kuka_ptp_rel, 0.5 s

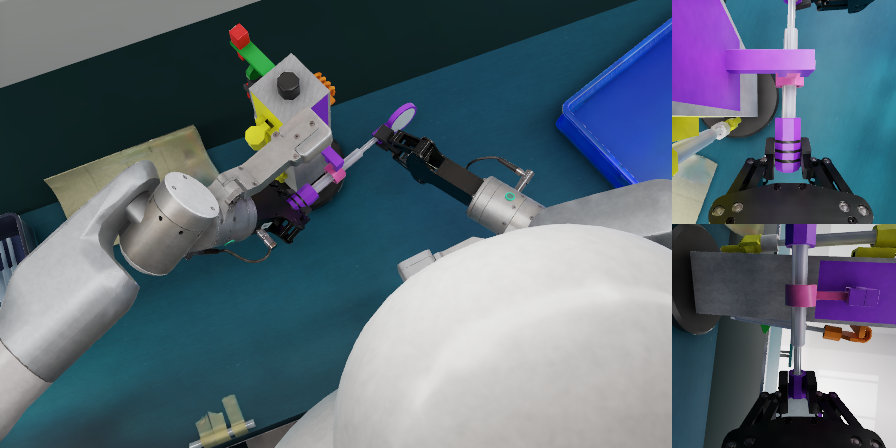R joints 50 63 -110 -120 -26 36 -33, 394 -108 140, 84 52 -13, 9 10 99, 15. L joints -68 49 82 -117 -70 58 -7, 358 32 140, 16 -50 -85, -94 -34 2, 22. Camera 86 84 1034, 25 -10 -96, -37 -93 0

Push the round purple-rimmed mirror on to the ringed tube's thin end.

R: PTP_REL {A1 1.92, A2 -0.12, A3 -0.13, A4 -3.11, A5 1.01, A6 2.02, A7 5.57}
R: GRIP(0.0)
L: GRIP(0.0)
